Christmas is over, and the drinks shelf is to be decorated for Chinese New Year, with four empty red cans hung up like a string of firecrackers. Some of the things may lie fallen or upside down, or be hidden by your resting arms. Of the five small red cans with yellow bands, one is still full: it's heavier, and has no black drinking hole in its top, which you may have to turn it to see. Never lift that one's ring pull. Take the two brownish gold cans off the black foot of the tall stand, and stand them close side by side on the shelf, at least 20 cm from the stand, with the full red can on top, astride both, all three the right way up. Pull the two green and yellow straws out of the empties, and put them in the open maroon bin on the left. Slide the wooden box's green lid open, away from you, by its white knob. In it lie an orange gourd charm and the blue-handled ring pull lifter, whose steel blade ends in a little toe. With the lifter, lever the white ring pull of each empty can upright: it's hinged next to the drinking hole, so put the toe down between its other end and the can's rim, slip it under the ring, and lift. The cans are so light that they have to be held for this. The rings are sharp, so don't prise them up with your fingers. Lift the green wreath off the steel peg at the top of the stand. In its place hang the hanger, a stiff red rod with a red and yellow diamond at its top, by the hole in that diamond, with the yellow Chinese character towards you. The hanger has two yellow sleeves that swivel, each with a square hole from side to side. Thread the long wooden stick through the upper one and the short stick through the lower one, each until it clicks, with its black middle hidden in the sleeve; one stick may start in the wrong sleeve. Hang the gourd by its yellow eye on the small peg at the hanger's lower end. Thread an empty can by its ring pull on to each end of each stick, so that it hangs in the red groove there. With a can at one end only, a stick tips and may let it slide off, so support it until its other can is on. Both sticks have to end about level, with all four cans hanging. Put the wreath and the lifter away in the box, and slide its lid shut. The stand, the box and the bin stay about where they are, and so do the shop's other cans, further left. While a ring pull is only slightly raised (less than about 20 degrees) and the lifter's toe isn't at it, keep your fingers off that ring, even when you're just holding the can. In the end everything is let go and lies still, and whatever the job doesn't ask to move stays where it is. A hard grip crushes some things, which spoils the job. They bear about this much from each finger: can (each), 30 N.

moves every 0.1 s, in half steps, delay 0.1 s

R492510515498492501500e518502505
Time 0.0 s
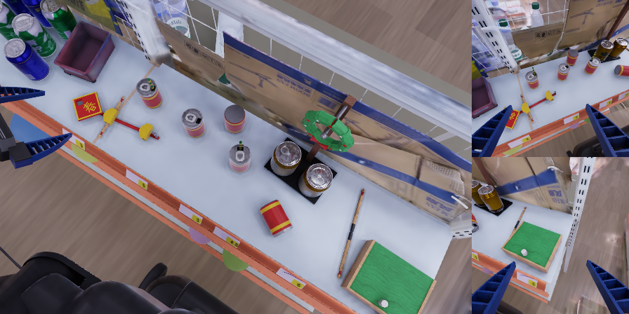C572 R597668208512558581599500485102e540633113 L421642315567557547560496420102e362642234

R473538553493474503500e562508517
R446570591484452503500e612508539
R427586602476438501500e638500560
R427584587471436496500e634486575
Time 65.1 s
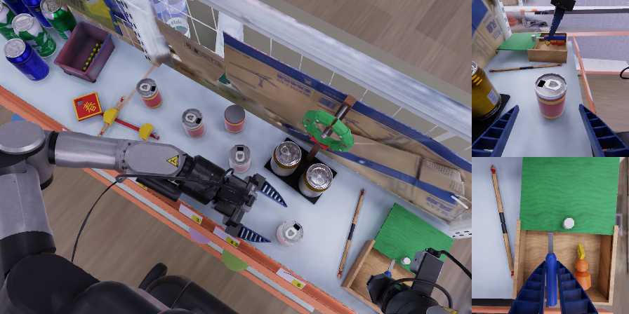C572 R583697241517594530587500450015e556568199 L525695271583534456454500411084e404652298

hold
hold
hold
L522508491e521508506
L563526469e563520516
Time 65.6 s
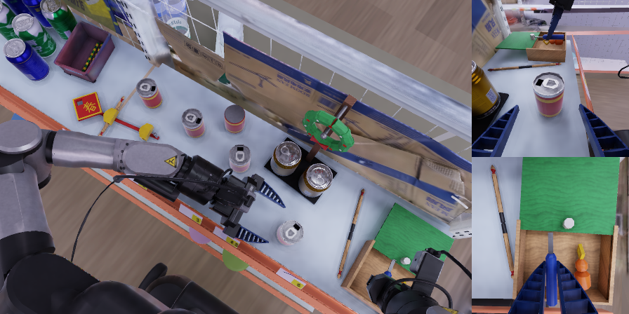C572 R583697241517594530587500450015e556568199 L526696271583534456454500411084e406652299

L573530458e575520517
L539516470e545510509
L510504493
hold
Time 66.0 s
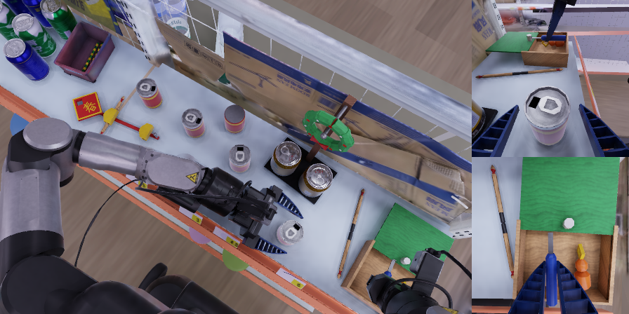C572 R583697241517594530587500450015e556568199 L535699266583534456453499412084e414654300

hold
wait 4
L500502500500500500492
L500500500500500500492
L500500500500500500484
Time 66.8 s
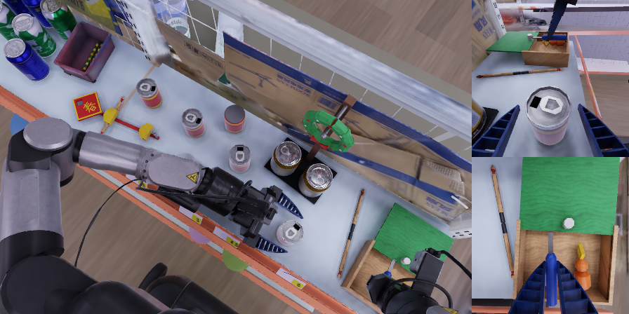C572 R583697241517594530587500450015e556568199 L535699266583534456453499412077e415654301

L500500500500500500484
L500500500500500500484
L500500500500500500484
L500500500500500500484
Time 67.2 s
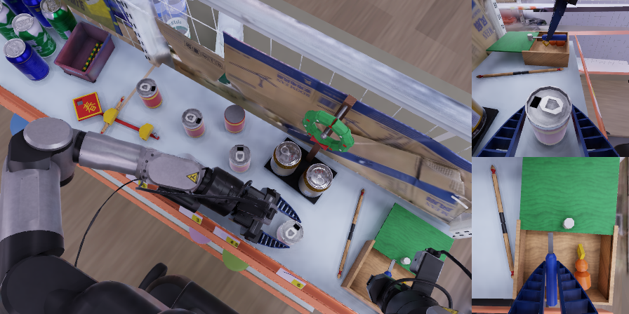C572 R583697241517594530587500450015e556568199 L535699266583534456453499412053e415654301

L500500500500500500484
L500500500500500500484
L500500500500500500492
L500500500500500500492
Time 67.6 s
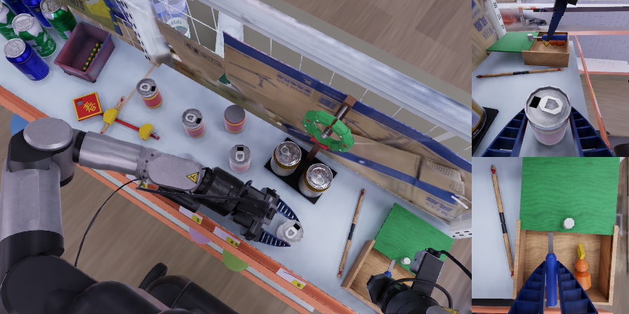C572 R583697241517594530587500450015e556568199 L535699266583534456453499412052e415653301

L500488500500500500492
L500476500
L500468500
L498482501
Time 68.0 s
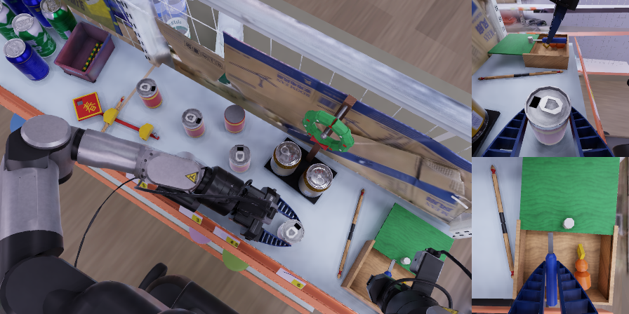C572 R583697241517594530587500450015e556568199 L535696266583534456453499412052e414652301

L498494501
hold
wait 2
L501500497501504502490e506494504
L500502491503516507490e523482511
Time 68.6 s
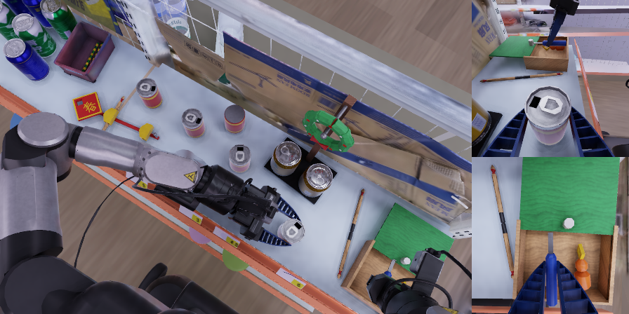C572 R583697241517594530587500450015e556568199 L535695266582535455452499412052e416649302

L499500489504528513490e545464518
L497488490504534513490e554452520
L497476495504530509490e551450518
L499478498503520505490e536464509
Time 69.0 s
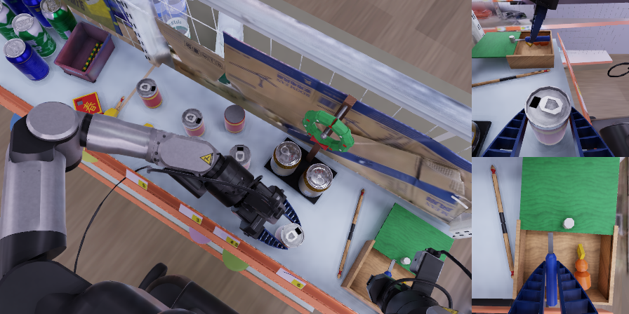C572 R583697241517594530587500450015e556568199 L534693263568542440435497424052e422643305

L502490499502508504490e518484505
hold
hold
hold
